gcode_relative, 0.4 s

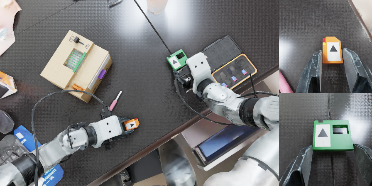R 309 -240 23, 80 15 -58, 18 -98 0, 53. L 202 -26 26, -4 -84 -54, -100 4 0, 25. Camera 142 -47 720, 19 -6 -98, -35 -94 -1

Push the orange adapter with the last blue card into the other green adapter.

T1 G91 G1 X5.9 Y56.2 Z37.6 A2.2 B-11.1 C1.6 S13.2
T2 G91 G1 X56.1 Y12.6 Z48.7 A0.3 B-13.0 C7.7 S0.0
